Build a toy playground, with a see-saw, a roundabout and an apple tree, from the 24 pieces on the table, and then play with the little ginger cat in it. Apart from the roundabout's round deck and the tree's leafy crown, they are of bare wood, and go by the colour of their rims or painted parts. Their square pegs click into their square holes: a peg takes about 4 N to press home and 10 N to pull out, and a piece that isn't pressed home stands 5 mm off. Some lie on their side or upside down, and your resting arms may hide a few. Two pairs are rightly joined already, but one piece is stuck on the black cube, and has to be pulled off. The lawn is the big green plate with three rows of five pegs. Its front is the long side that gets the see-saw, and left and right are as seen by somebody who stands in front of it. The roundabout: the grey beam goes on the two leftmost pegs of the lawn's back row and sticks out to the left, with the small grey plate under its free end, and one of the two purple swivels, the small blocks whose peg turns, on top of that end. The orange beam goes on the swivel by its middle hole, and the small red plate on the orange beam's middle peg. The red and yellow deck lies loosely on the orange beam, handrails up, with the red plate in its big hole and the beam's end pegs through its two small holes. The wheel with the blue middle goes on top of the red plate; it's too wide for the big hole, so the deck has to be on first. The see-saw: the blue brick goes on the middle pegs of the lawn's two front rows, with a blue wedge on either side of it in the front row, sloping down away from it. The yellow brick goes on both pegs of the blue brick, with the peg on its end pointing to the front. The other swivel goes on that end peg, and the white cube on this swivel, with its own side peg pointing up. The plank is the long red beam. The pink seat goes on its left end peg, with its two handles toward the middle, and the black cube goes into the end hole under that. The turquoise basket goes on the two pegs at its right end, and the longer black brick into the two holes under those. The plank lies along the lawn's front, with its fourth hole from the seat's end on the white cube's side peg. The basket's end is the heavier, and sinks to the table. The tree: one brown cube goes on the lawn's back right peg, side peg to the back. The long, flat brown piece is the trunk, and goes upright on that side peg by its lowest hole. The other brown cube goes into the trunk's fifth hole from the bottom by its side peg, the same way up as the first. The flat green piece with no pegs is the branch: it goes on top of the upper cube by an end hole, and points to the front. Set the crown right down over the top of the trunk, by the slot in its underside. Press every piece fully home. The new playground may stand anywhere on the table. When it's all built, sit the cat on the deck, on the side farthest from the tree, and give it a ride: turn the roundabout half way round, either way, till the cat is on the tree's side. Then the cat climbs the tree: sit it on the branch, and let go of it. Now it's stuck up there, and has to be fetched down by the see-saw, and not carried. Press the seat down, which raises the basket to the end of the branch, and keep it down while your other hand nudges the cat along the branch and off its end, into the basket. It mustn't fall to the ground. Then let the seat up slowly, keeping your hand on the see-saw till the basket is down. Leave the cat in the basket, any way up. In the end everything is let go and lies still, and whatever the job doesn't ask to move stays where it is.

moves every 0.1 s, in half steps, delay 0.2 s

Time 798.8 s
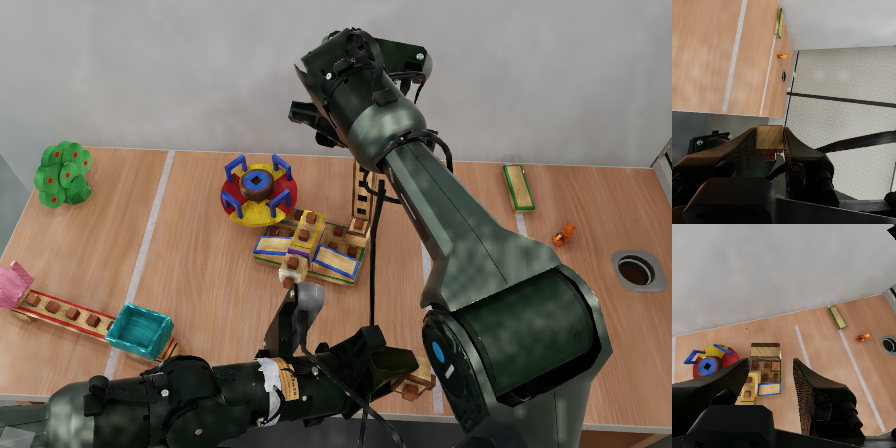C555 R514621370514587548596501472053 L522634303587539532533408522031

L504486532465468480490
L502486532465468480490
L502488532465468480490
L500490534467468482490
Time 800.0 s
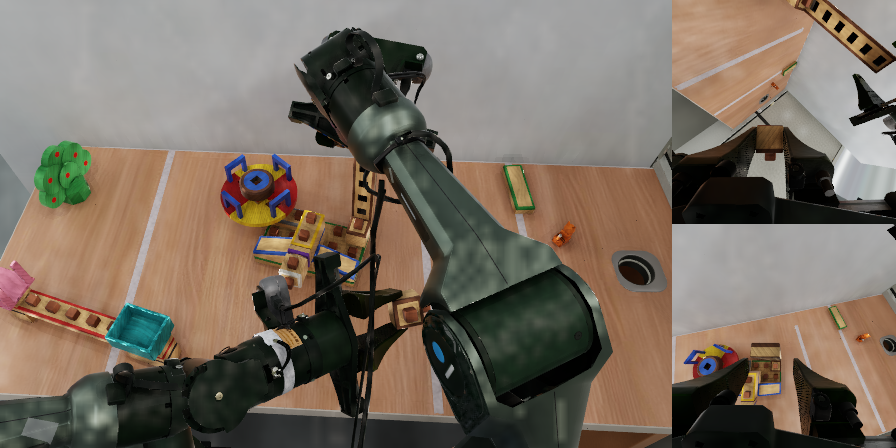C555 R514621370514587548596501472053 L521630318576534555477434571031

L492500536469468478490
L492502538471468477490
L490502539471466477490
L488504539471466477490
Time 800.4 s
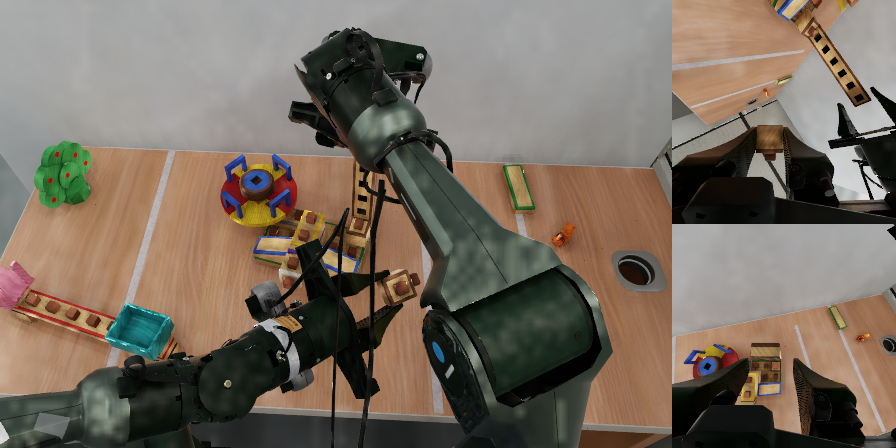C555 R514621370514587548596501472053 L518630324569535563457450575031

L488504539473466479490
L486508541473464477490
L486508541475464477490
L486508543475464477490
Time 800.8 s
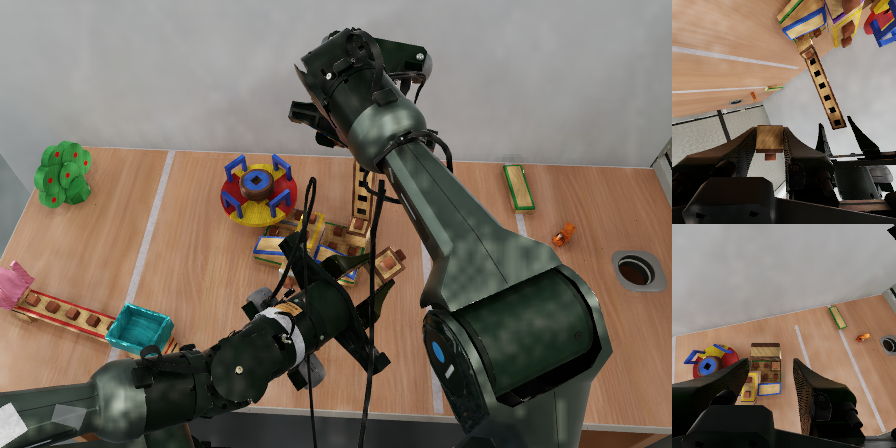C555 R514621370514587548596501472053 L516631331560537571437468571031

L486508543475464479490
L486510545475462479490
L484512547477460481490
L487514555479460483490
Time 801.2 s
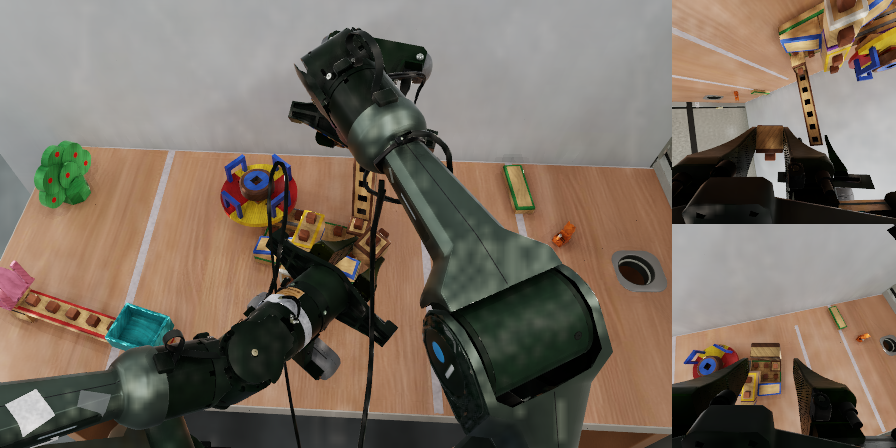C555 R514621370514587548596501472053 L512632338549541577421485559031

L489514561481462485490
L497512558485468489490
L503508552490476493490
L506508544492482496490
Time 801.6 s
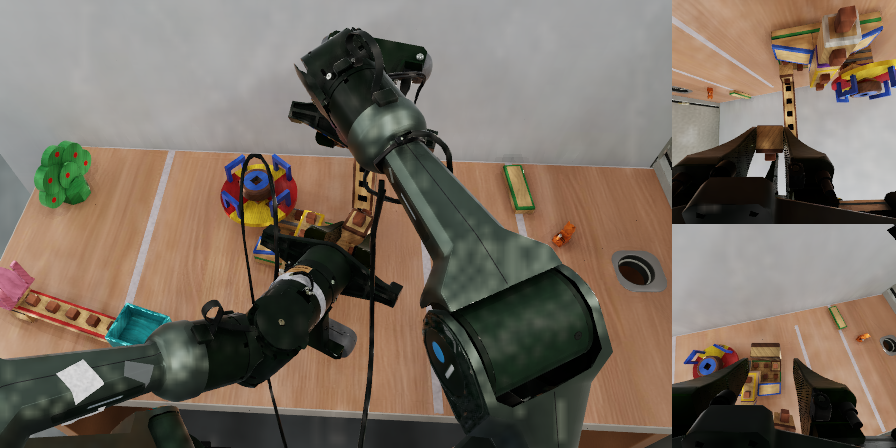C555 R514621370514587548596501472053 L510635347535546582409496541031

L506506534494488496490
L505506528496490498490
L507506524496494498490
L507506522498496498490
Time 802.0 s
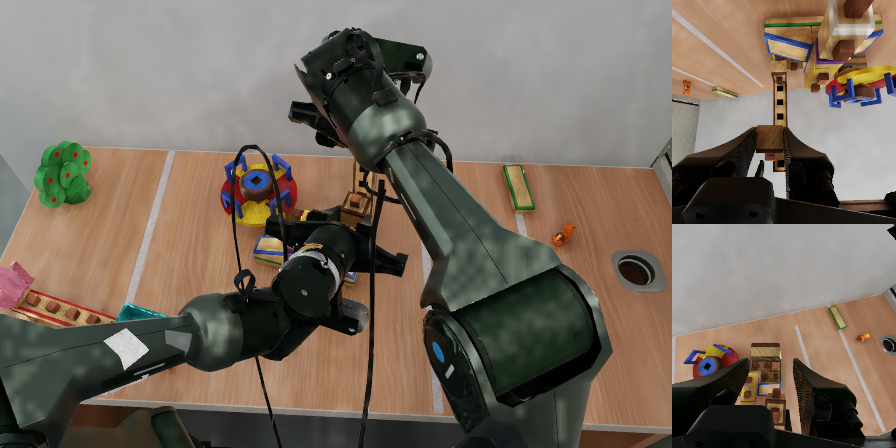C555 R514621370514587548596501472053 L510636353528548583405498532031

L507506520498496498490
L509506518498496500490
L511504519
L509502514
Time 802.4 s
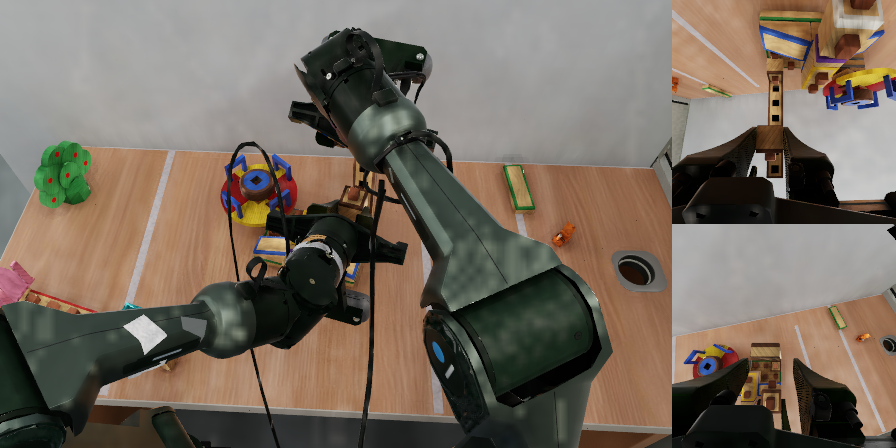C555 R514621370514587548596501472053 L510637356525549584404499529031

L509502510
L508500504
L510500503
L510500503
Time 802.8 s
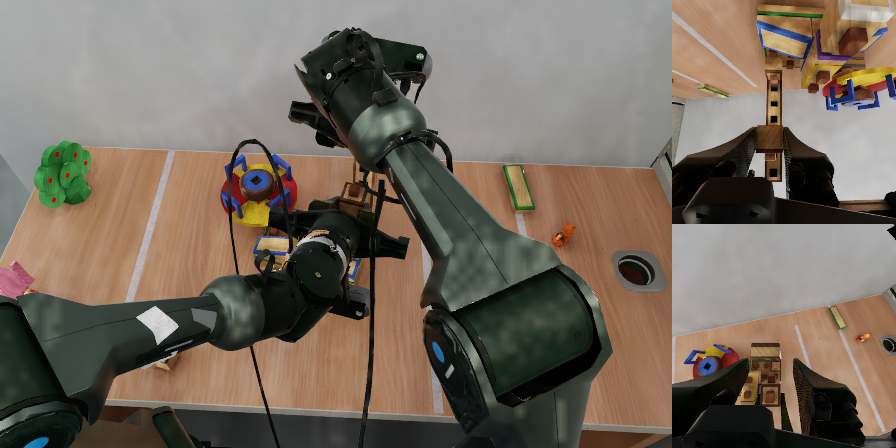C555 R514621370514587548596501472053 L510637358523549584404499527031

L508500504
L508500502
L506500500
L506502500
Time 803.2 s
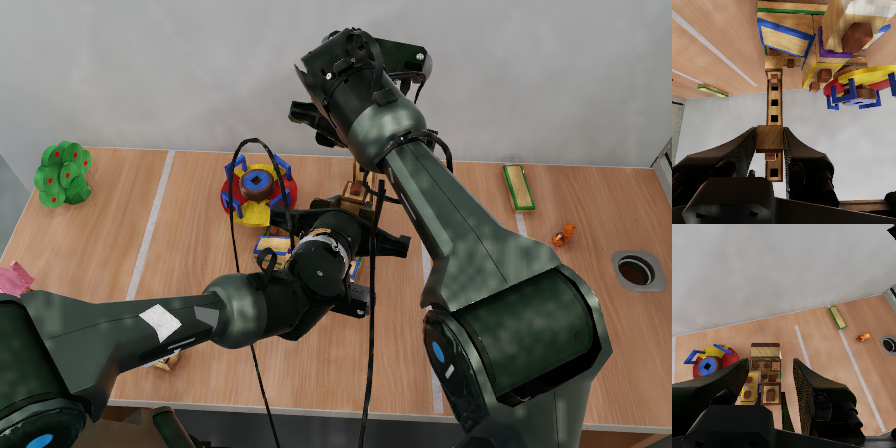C555 R514621370514587548596501472053 L510637358523549584404498527031

L504502498
hold
hold
hold
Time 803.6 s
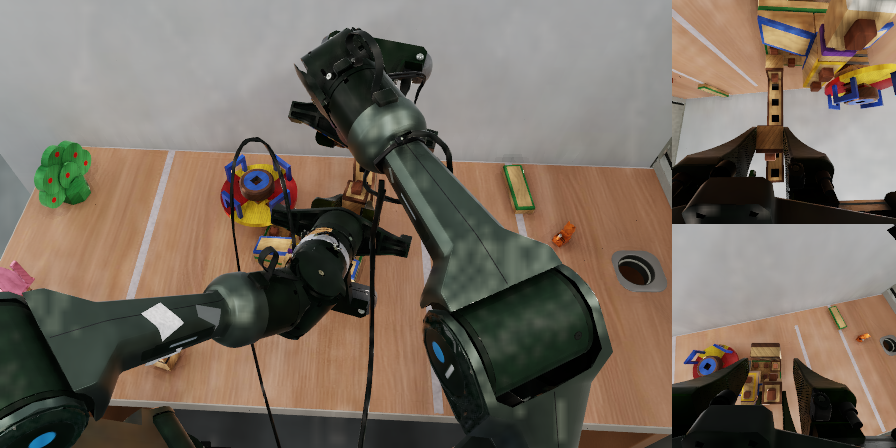C555 R514621370514587548596501472053 L510637358524549584404499528031

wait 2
R501514510
R499526516
R499530518
R501532514
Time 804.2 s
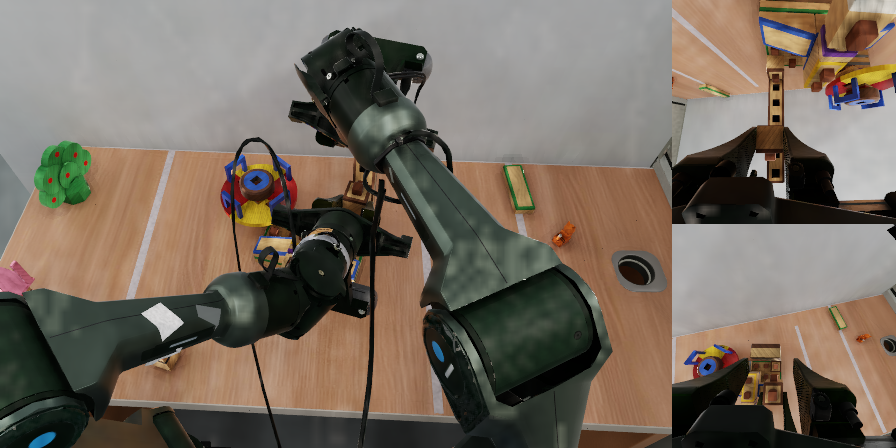C555 R514622371513586549596501472053 L511637358524549584404499528031

R505532510
R506528508
R504528508
R504522506
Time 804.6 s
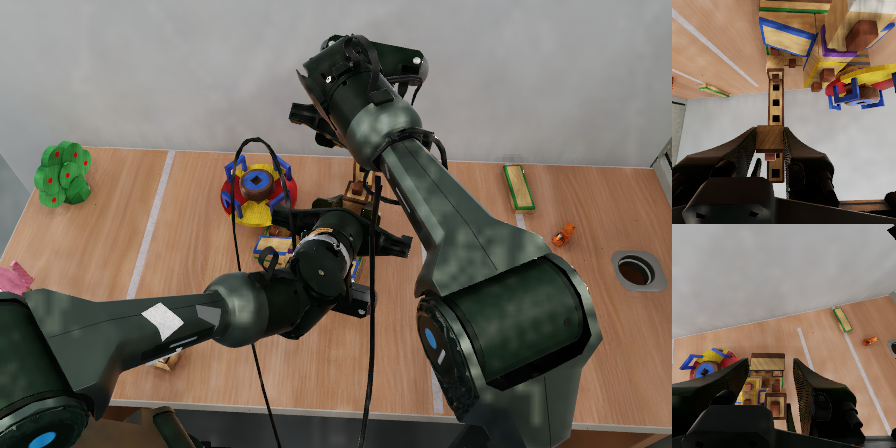C555 R514625374513586549596502472053 L511637358524549584404499528031

R504524504
R504524504
R504522504
R504518502
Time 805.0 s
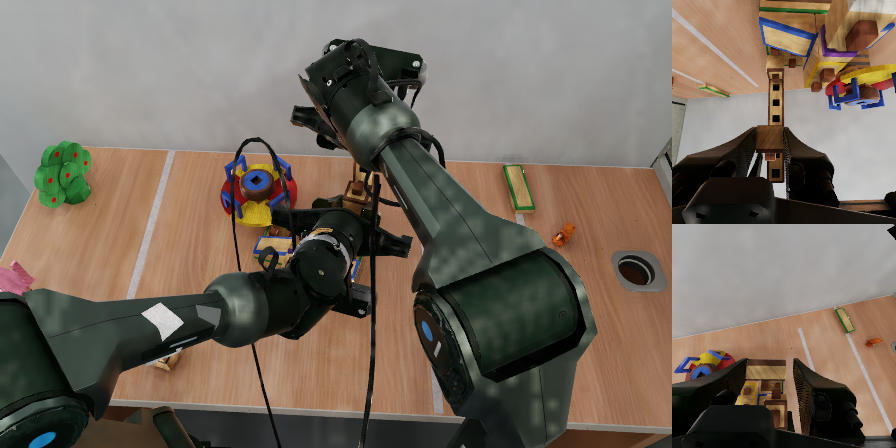C555 R514627375513586549596502472053 L511637358524549584404499528031

R504514500
R504512498498500498460
R504512496498500498460
R504512496498502498460
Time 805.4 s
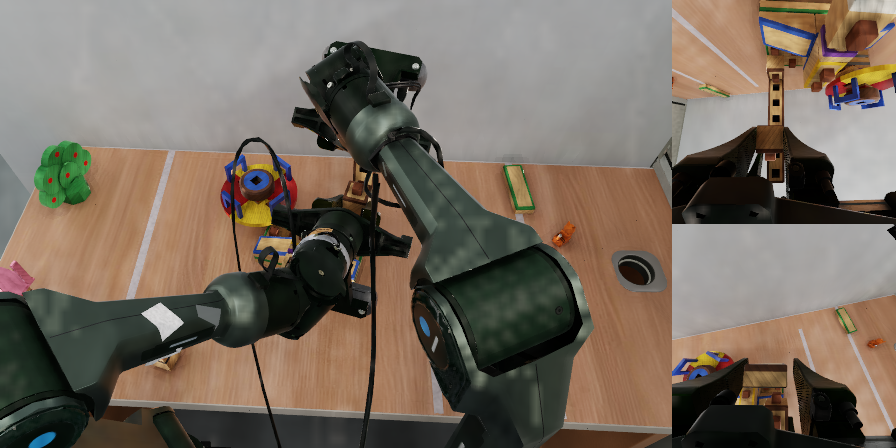C555 R514628376513586549596502472040 L511637358524549584404499528031

R504510496498502498470
R504510496498500498470
R502510496498500498470
R502508496
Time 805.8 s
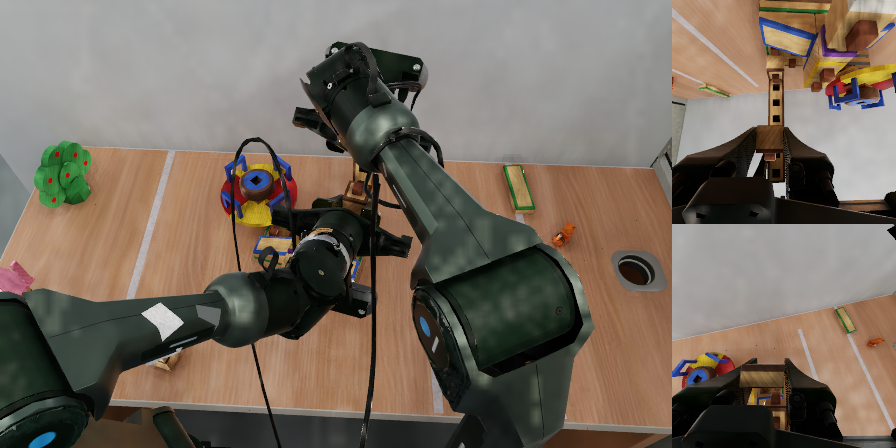C555 R515628376513586549596502471031 L511637358524549584404499528031

R500508498
R500508496
R500508496
R500508498
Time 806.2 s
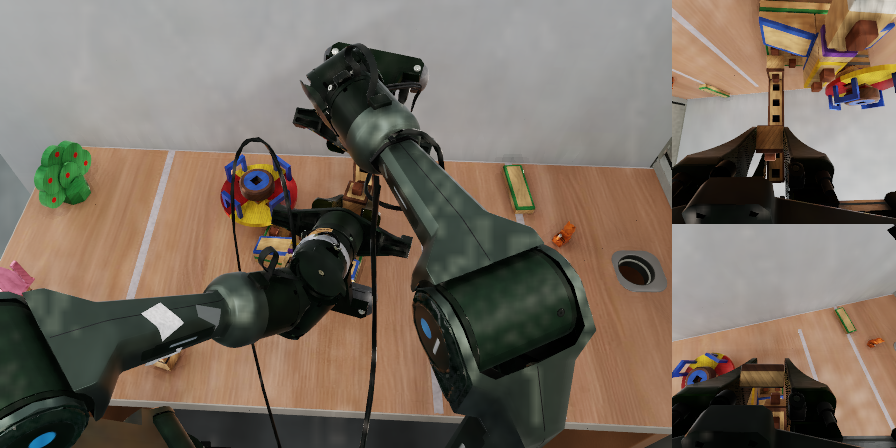C555 R515628376513586550596502471031 L511637358524549584404499528031

R500506498
R500506498
R500506498
R500506498
R500506498
R502504498
R500504498
R500504498
R500504498
R500504498
R500504498
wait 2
L500500506498500500490
L501498512
L503498518
L505496520
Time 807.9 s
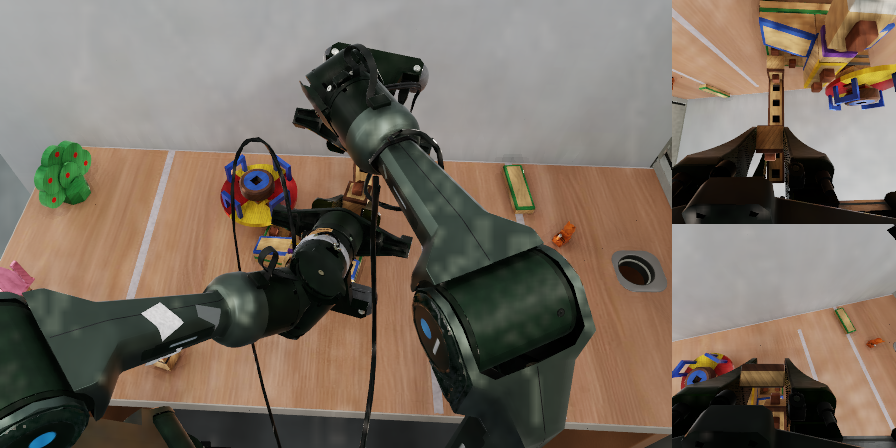C555 R515628376513586550596502471031 L510637359524550583404499528031

L507500518
L507500514
L504500508
L504498506
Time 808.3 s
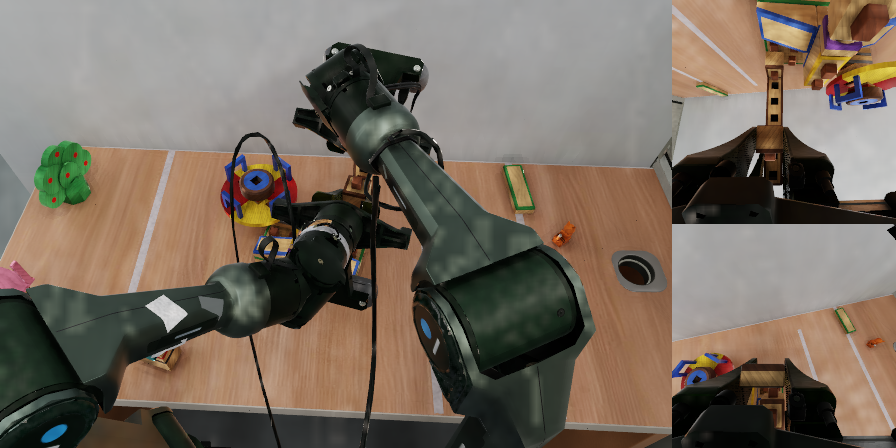C555 R515628376513586550596502471031 L511637361524550583404500528031

L504498506
L504498506
L504498504
hold
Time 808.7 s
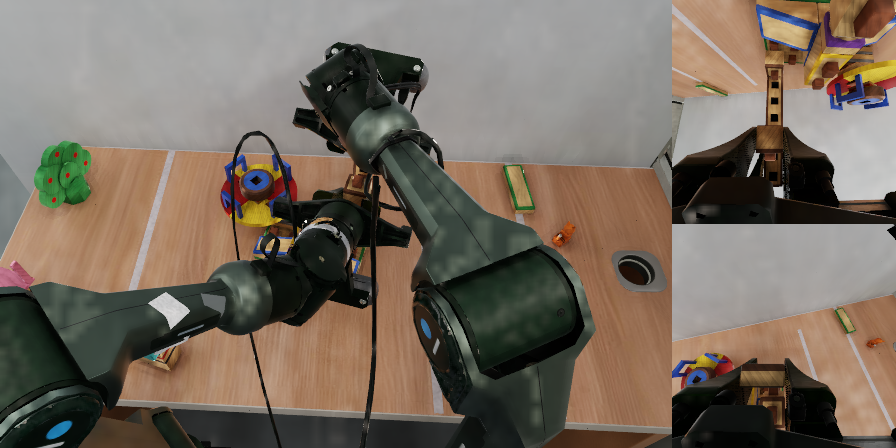C555 R515628376513586550596502471031 L511637361524550583404500528031

hold
hold
hold
L500502506498500500490
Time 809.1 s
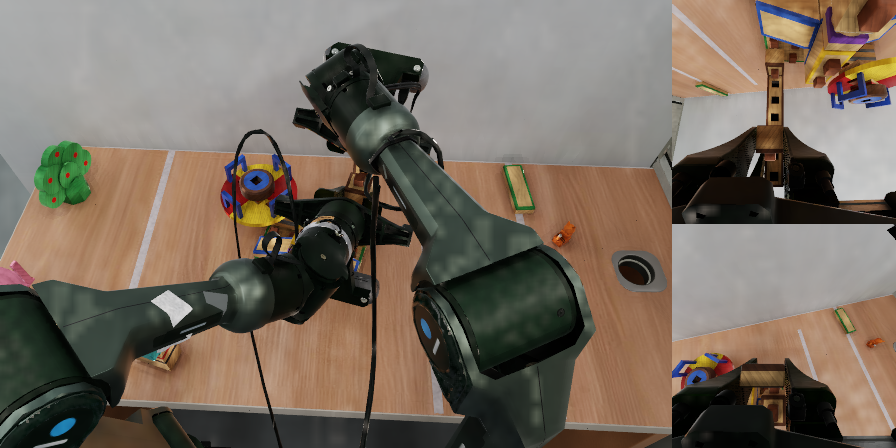C555 R515628376514586550596502471031 L511636362524550583404499528031

L501502512
L501502512
L500500508
hold
hold
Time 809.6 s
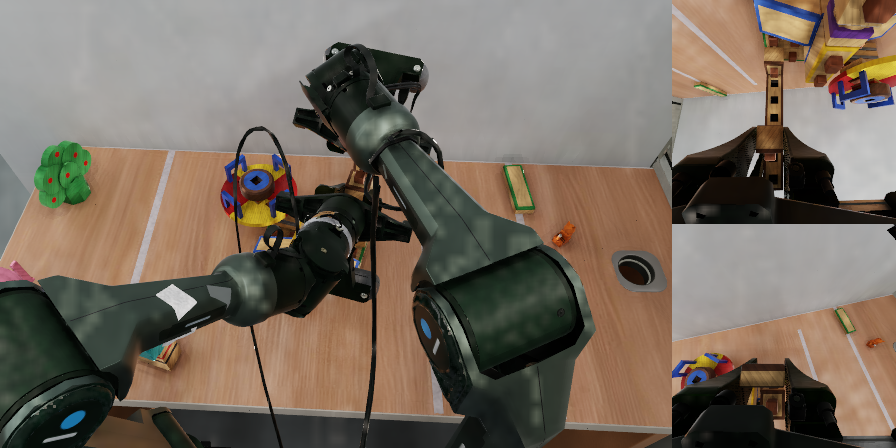C555 R515628376514586550596502471031 L511637363524551583404499528031

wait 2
L500500502498498500490
L500500506
L502500508
L503500510
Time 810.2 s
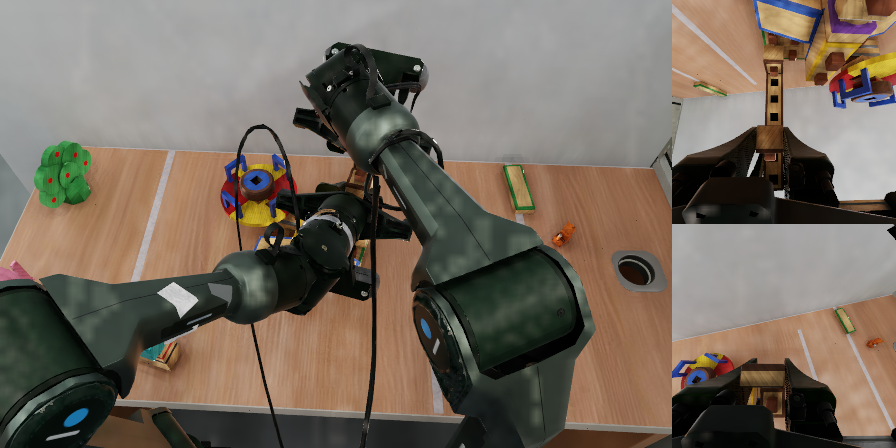C555 R515628376514586550596502471031 L512636364524551583404499528031

L503500512
L503500516
L503500514
R498502496 L501498510
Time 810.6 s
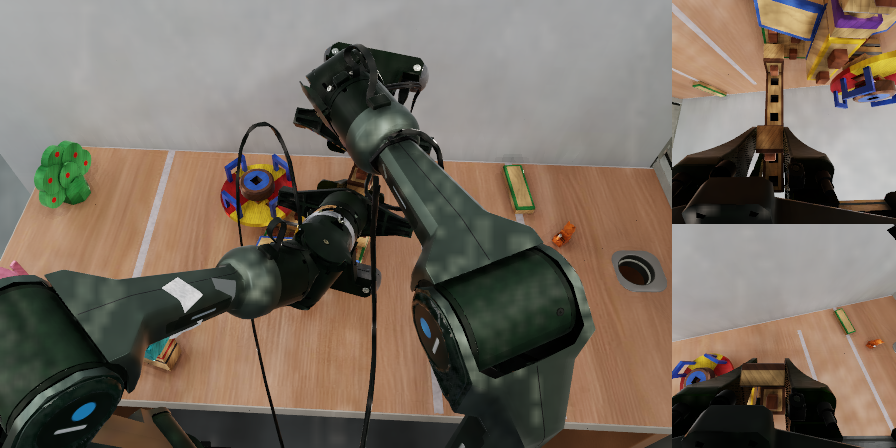C555 R515628376514585550596501471031 L512637365524551582404499529031

R498502494 L498498508
R498502492 L498498508
R498502492 L498498508
R498502492 L498498508
R498502492 L498498508
R498502492 L498498508
R498502492 L498498508
R498502492 L498498508
R498502492 L498498508
R498502492 L498498508
R498502492 L498498508
R498502492 L496500498
R498502492 L493500488
R498502492 L493500488
R498502492 L489502485
R498502492 L489498481
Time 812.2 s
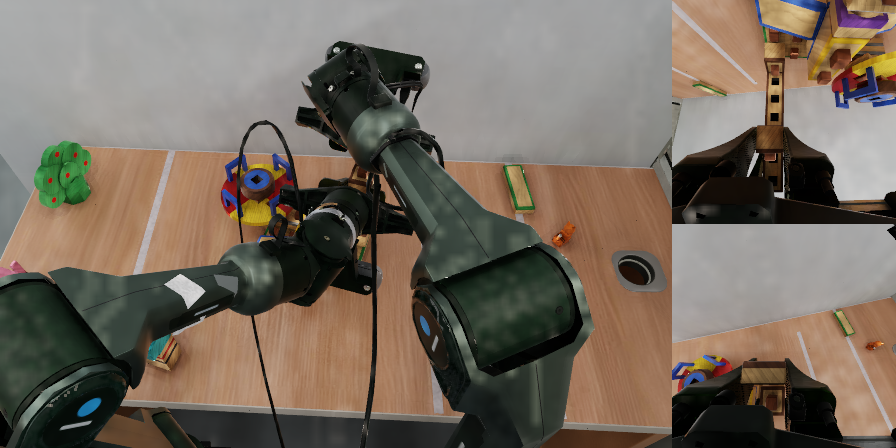C555 R516629377514585551596501472031 L512637365524552582404499529031

R498502492 L489498479500496500490
R498502492 L491496484
R498502492 L491498488
R498502492 L492498492
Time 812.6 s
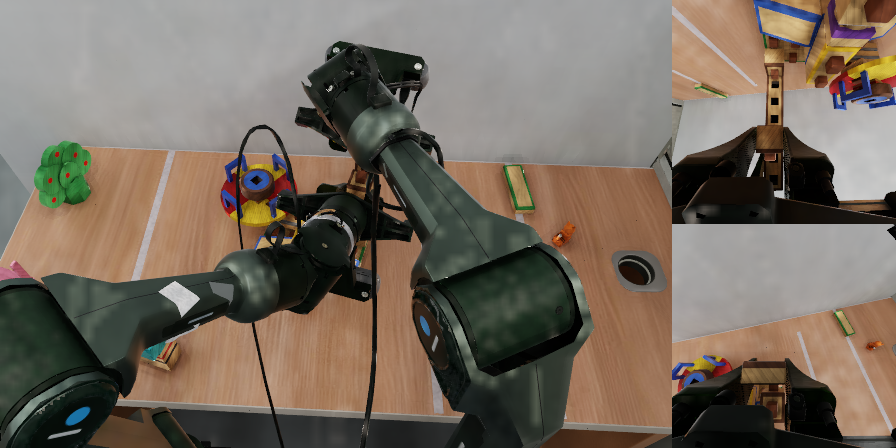C555 R516629377514585551596501472031 L512637363524552582404499528031

R498502492 L496496498
R498502492 L498496506
R498502492 L498496508
R498502492 L498496506
R498502492
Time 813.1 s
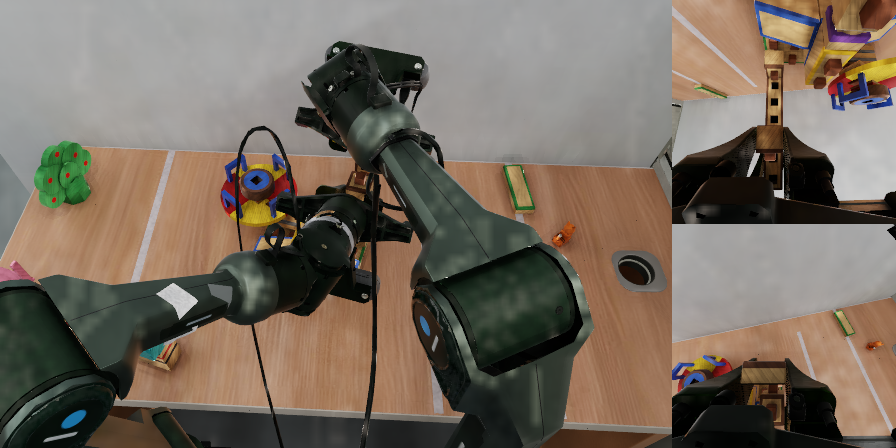C555 R516629377514585551596501472031 L512637363523552582404499528031

R498502492
R498502492
R498502492
R498502492
R498502494
R498502492
R498502492
R498502492
R498502492
R498502492
R498502492
